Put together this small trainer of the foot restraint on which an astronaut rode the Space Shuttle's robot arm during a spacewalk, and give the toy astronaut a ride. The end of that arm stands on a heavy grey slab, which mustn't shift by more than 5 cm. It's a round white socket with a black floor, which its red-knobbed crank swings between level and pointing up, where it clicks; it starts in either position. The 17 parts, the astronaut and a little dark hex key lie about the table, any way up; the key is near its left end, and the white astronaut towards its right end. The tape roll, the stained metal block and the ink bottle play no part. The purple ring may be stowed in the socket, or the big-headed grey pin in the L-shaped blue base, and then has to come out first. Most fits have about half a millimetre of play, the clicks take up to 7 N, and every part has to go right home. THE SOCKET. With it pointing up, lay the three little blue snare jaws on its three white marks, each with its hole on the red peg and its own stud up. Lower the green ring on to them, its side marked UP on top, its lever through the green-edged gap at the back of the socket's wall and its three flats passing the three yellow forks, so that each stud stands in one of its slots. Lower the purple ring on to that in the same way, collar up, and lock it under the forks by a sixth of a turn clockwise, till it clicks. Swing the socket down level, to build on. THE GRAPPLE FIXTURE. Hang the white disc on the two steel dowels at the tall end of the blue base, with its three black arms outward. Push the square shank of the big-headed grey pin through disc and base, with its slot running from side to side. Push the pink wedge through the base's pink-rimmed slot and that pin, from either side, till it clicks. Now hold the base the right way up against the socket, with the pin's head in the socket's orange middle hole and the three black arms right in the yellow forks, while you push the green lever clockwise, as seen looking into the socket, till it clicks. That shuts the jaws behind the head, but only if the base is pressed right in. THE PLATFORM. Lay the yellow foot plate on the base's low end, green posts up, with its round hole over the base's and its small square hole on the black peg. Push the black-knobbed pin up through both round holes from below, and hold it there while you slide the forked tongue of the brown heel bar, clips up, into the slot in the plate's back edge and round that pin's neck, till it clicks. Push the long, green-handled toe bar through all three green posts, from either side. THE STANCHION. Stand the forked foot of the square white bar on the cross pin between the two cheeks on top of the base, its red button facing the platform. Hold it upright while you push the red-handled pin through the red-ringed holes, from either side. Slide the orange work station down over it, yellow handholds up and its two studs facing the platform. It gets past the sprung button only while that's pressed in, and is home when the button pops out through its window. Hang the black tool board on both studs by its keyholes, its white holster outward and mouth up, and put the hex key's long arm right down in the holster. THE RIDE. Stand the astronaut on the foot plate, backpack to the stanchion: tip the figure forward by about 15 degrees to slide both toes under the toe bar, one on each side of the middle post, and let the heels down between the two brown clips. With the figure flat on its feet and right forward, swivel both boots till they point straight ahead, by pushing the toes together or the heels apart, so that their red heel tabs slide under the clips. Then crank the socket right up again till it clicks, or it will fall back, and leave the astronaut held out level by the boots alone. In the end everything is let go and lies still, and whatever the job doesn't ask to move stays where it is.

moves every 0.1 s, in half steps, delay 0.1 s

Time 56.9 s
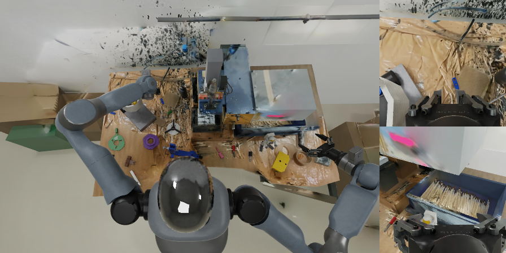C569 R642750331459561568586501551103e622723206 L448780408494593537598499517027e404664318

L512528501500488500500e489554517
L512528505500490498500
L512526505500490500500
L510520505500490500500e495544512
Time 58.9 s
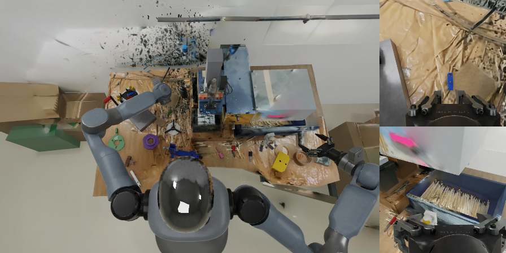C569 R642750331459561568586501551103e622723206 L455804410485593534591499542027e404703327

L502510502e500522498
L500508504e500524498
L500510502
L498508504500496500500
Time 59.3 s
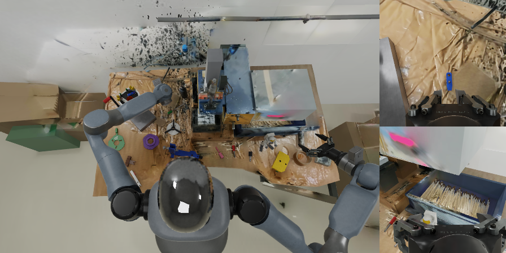C569 R642750331459561568586501551103e622723206 L456805411485593534590499543027e405706327

L500508504
L500508502
L500508502
L502510504
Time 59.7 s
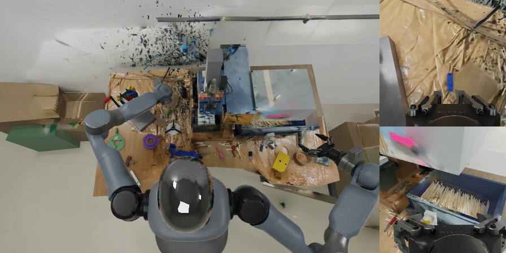C569 R642750331459561568586501551103e622723206 L455807411484593534590499544027e405707327

L502510504
L498510504500498500500
L498506502
hold
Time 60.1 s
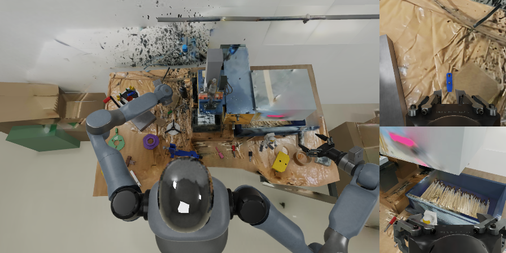C569 R642750331459561568586501551103e622723206 L455809412484593534590499545027e406708327

hold
hold
L502508504
L502514506502498500500
L500518506
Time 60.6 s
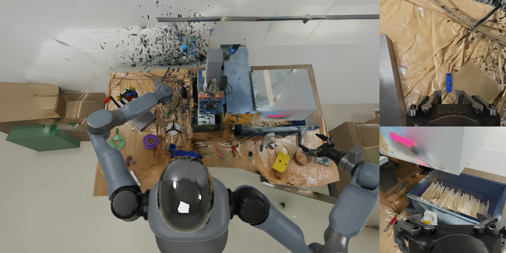C569 R642750331459561568586501551103e622723206 L456810412484593534589498545027e407708328

L500516506
L501514508
L498508506
L496508504
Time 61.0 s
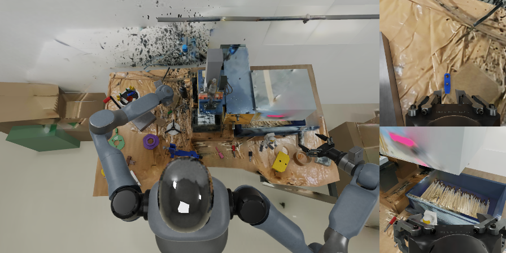C569 R642750331459561568586501551103e622723206 L456813413484593534589498546027e408710328

L498508504
L498510502
L498510502
L498510504500500502500
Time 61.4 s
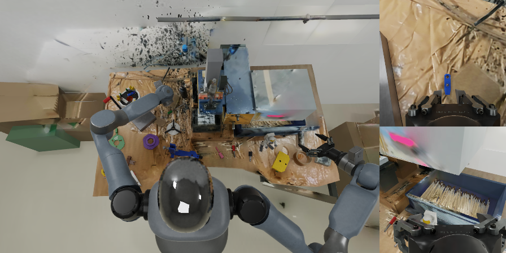C569 R642750331459561568586501551103e622723206 L456814414484593535589498546027e409711328

L498510504
L498510504
L496510504
L498508502
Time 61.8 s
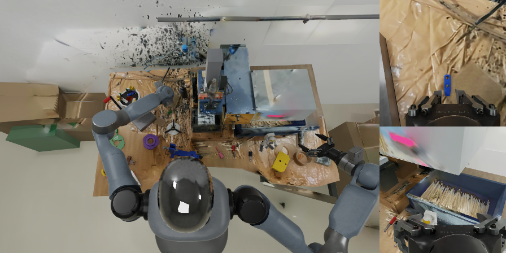C569 R642750331459561568586501551103e622723206 L456816415484592535589499546027e410712329

L498508504
L496508506
L496508506
L496506504
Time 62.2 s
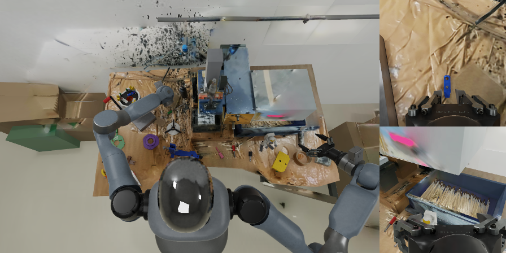C569 R642750331459561568586501551103e622723206 L455818416484592535589499546027e411712329

hold
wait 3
L500502500
L500506500
L498506500
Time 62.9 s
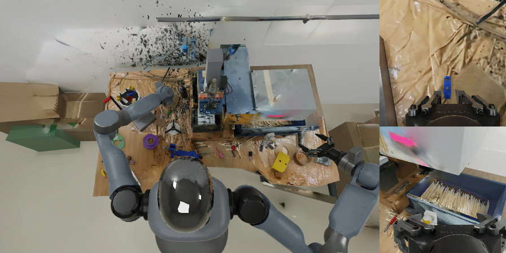C569 R642750331459561568586501551103e622723206 L455819416484592535589499546027e411713329

L498506498
hold
L500504500
L500504500
